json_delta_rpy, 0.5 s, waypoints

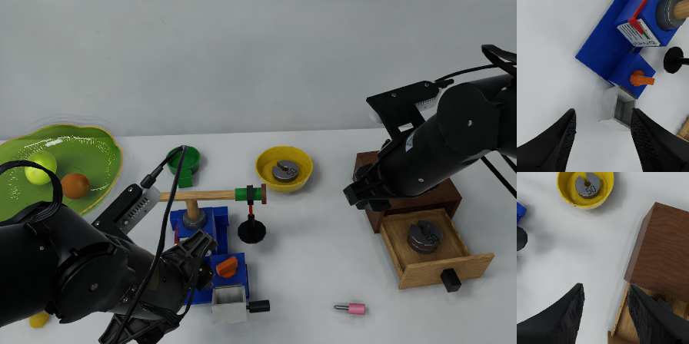R 369 -125 119, 39 19 -90, 41 -91 -2, 41. L 246 112 93, 34 -22 -91, 61 -69 39, 49. Camera 8 25 540, 69 0 -72, -3 -100 -3

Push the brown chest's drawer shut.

{"right": {"position": {"x": -85.8, "y": -70.1, "z": -14.0}, "rotation": {"roll": -3.2, "pitch": 6.4, "yaw": -13.2}, "grip": 0.35}, "left": {"position": {"x": -0.1, "y": 0.0, "z": -0.1}, "grip": 0.50}}
